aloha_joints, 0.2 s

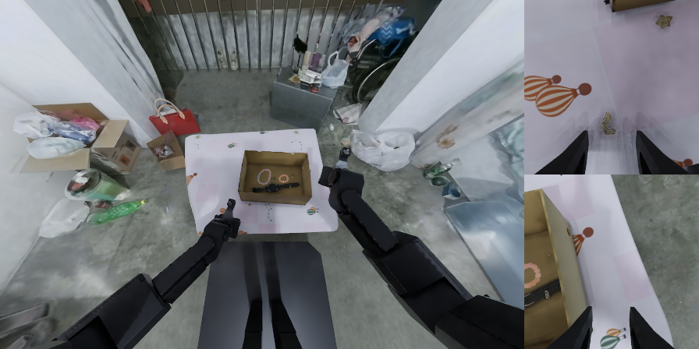R joints -5 21 30 -106 -12 -51 70, 494 -237 182, 51 -16 -85, -31 -95 -1, 29. L joints -11 -23 -39 94 20 24 -46, 356 155 27, 39 -10 -92, -25 -97 -1, 38. Torso joints 122. Base. Camera 218 25 688, 50 0 -87, 1 -100 0
[-0.187, -0.409, -0.688, 1.647, 0.343, 0.421, -0.802, 0.38, -0.080, 0.375, 0.515, -1.842, -0.207, -0.886, 1.224, 0.29, 0.122, 0.000, 0.000, 0.000]

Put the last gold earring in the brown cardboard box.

[-0.180, -0.403, -0.688, 1.627, 0.345, 0.416, -0.793, 0.38, -0.080, 0.375, 0.515, -1.842, -0.207, -0.886, 1.224, 0.30, 0.122, 0.000, 0.000, 0.000]
